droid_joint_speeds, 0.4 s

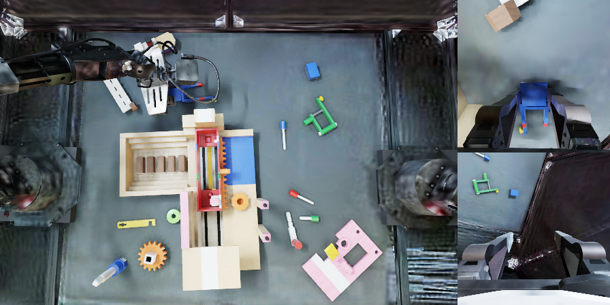R joints -33 -43 11 -18 89 119, 159 -326 406, 54 26 -80, 74 32 60, 60. L joints 41 15 29 -15 33 45, 235 151 14, 3 -26 -97, 99 12 0, 33. Camera 0 1 699, 12 0 -99, 1 -100 0

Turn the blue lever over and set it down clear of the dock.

[0.00, 0.00, 0.00, 0.00, 0.01, 0.01, 0.00, 0.00, -0.14, -0.06, 0.07, 0.20, -0.09, 1.00]
